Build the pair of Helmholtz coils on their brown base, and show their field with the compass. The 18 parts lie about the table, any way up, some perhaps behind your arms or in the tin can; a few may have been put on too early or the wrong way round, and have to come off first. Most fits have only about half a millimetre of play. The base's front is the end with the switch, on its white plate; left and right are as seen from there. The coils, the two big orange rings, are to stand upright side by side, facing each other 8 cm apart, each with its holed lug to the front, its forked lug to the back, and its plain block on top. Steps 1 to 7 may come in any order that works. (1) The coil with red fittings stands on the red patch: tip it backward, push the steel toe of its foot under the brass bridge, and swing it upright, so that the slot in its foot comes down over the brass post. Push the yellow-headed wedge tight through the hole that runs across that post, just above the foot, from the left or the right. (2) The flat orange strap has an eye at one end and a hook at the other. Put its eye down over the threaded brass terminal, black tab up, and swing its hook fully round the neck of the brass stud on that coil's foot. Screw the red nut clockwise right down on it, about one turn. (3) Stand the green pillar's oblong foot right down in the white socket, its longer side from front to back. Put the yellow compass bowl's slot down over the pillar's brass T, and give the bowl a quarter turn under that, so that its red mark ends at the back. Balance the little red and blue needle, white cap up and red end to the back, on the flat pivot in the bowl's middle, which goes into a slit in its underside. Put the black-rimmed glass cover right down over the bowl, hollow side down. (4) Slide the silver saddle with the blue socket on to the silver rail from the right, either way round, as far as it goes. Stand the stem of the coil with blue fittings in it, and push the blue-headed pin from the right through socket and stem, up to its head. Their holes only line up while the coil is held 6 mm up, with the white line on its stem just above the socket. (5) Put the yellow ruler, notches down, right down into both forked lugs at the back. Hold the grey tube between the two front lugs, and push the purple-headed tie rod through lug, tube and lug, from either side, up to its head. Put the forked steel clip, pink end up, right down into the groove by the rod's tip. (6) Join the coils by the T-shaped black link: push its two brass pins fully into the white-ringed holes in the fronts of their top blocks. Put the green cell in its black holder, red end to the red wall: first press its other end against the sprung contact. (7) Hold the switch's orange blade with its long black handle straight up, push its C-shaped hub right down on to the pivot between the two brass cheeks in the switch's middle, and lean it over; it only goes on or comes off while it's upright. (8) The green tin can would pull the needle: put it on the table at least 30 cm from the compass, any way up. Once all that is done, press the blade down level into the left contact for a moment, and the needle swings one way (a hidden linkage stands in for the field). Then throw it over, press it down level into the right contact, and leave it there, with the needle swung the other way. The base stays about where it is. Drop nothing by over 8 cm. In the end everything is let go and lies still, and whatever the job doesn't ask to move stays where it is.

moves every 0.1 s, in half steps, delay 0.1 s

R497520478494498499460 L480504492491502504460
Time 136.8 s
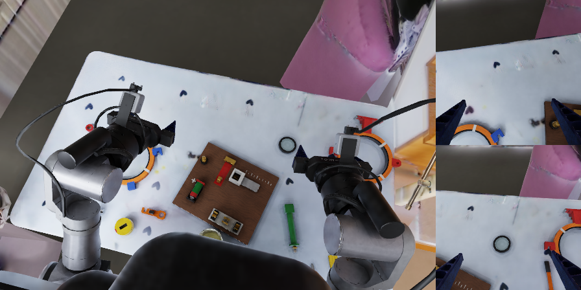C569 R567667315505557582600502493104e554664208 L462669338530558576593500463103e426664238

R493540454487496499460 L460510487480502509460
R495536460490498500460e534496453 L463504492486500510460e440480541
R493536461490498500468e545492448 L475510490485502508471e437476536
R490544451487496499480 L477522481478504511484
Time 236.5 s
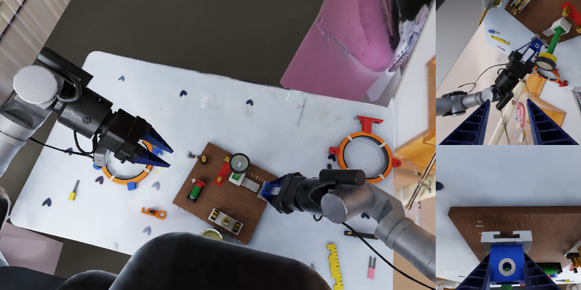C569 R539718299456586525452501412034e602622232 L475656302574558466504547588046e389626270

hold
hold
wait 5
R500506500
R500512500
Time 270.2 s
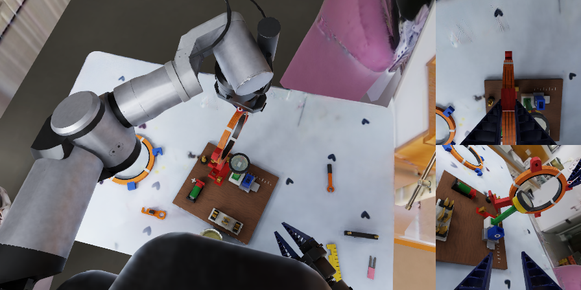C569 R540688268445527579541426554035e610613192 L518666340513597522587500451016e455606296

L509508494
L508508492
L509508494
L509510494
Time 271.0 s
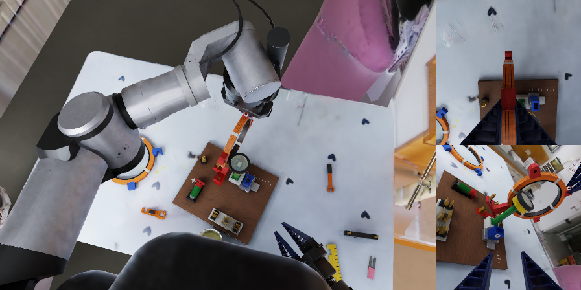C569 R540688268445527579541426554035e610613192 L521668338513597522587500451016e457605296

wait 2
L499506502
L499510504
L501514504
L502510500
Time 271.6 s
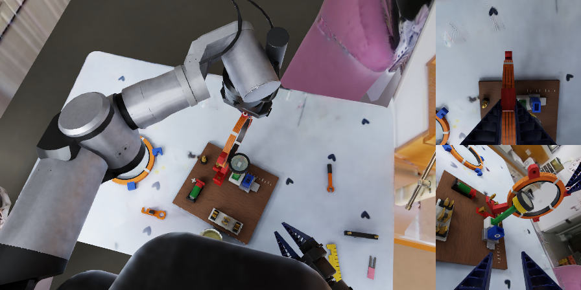C569 R540688268445527579541426554035e610613192 L521669339513597522588500452016e457605296

L502510501
L503512503
L500510502
L501506504
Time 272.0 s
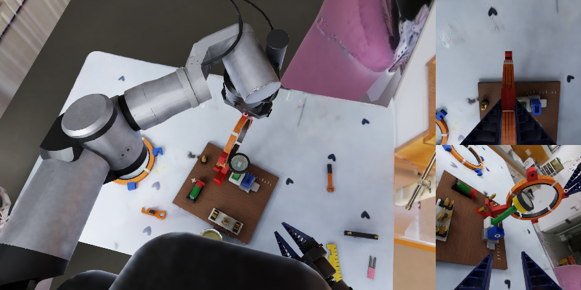C569 R540688268445527579541426554035e610613192 L522671339513597522588500452016e458606295

L503506505
L506504507
L506502507
L506498507
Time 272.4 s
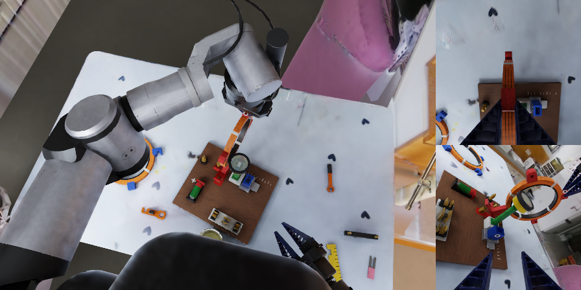C569 R540688268445527579541426554035e610613192 L522671341512597522588500452016e459606295

L506498507501500498490
L503498505
hold
hold
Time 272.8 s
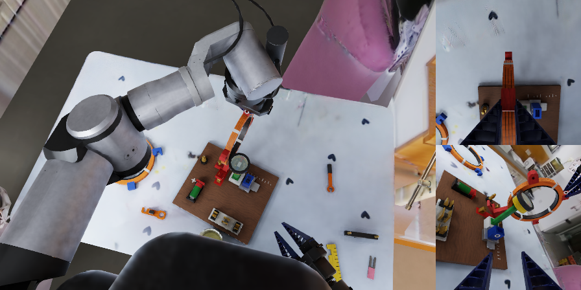C569 R540688268445527579541426554035e610613192 L523671342513597522588499452016e459606295

hold
L499498496502500500490
L498496492506500499490
L497496488505502497490
L495498489505502497490
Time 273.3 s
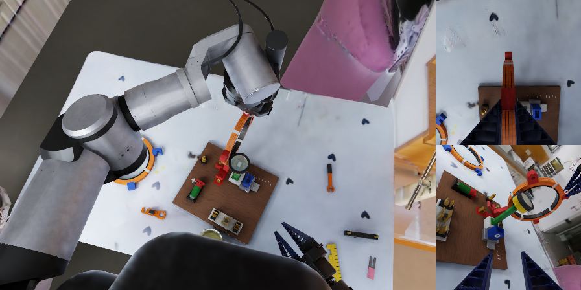C569 R540688268445527579541426554035e610613192 L522670341514596525588499452016e457607296

L495498489
L497496488504502499490
L495496489505500497490
L495496489505500497490
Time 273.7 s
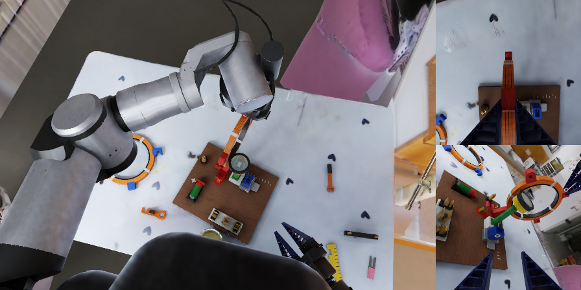C569 R540688268445527579541426554035e610613192 L521670339516595528588499452016e452608297

L497498488505502497490
L497498488
L497498488506502499490
L495498489
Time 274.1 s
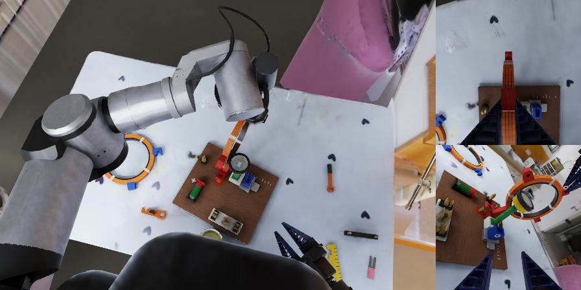C569 R540688268445527579541426554035e610613192 L520669337518593531588499452016e448609297

L495498489505502497490
L494498491
L495498489505500497490
L495498489505500497490
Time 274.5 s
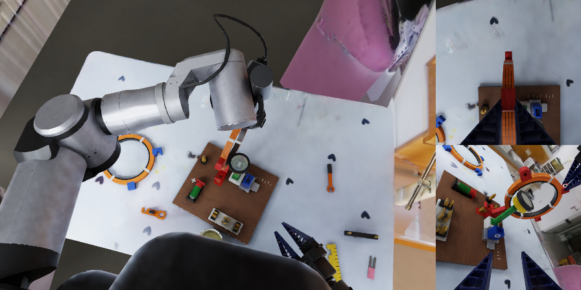C569 R540688268445527579541426554035e610613192 L519668335520592535588499452016e444610298

L497498488506502499490
L499498494
L496498493504500499490
L494498491503500497490
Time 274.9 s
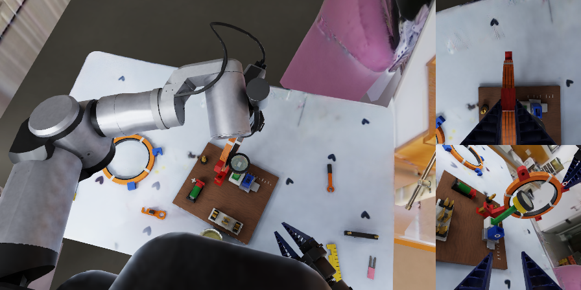C569 R540688268445527579541426554035e610613192 L518668333521590537588500452016e442611298

L496498491505502497490
L496498491
L495498489505500497490
L495500489
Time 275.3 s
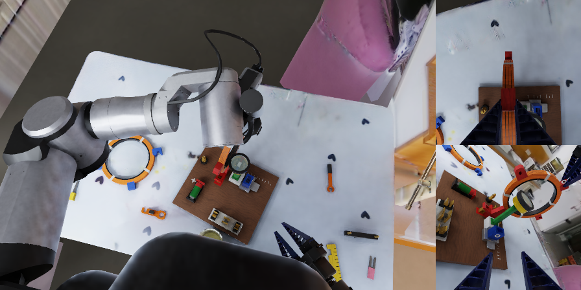C569 R540688268445527579541426554035e610613192 L517668331523589540588499452016e439611298

L497500488506502499490e486492501
L495500489505500497490e486492501
L495498489505502497490
L496498491
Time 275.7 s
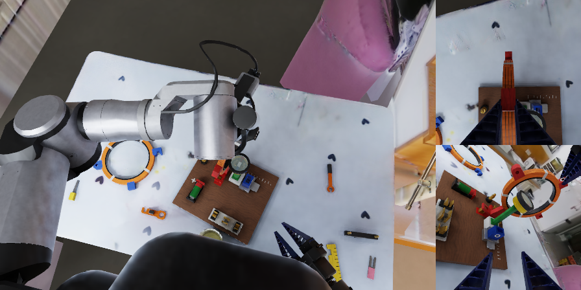C569 R540688268445527579541426554035e610613192 L516667329525587543588499452016e436611298

L498500490506500499490
L495500489505500497490
L495500489505502497490
L495500489
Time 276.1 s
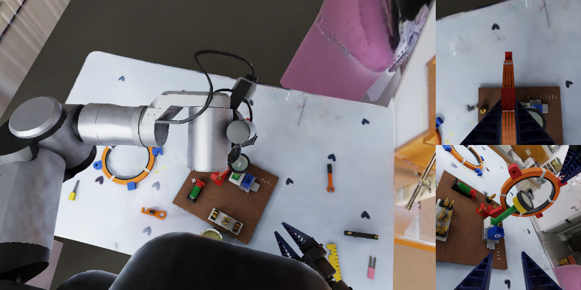C569 R540688268445527579541426554035e610613192 L515667327526585546587499451016e434612298

L495500489504500499490
L495500489505500497490
L495500489505500497490
L495500489506500499490
